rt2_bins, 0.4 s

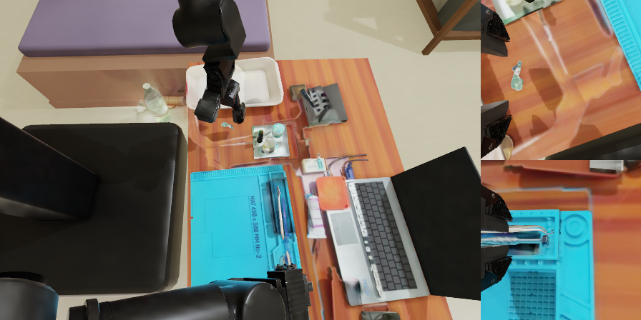R 454 -257 35, 18 1 -98, -98 -4 -18, 17. L 300 230 51, -1 1 -100, -94 33 1, 57. Camera 335 -202 714, 1 39 -92, 100 -3 0

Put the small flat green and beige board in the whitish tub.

0 127 128 134 128 128 128 200 129 127 123 129 128 129 77
